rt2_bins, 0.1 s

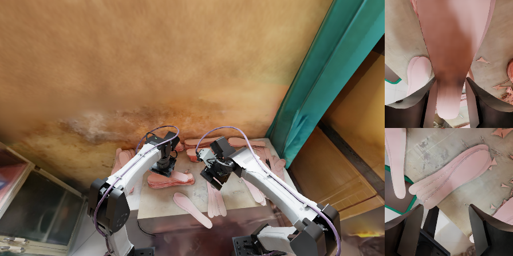R 239 -124 162, 25 35 -90, 78 -63 -3, 65. L 319 91 120, 14 16 -98, 92 -40 6, 38. Camera -52 -11 834, 68 -4 -74, -9 -100 -3

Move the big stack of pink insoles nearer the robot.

0 128 127 129 128 128 127 61 128 127 127 129 129 129 255
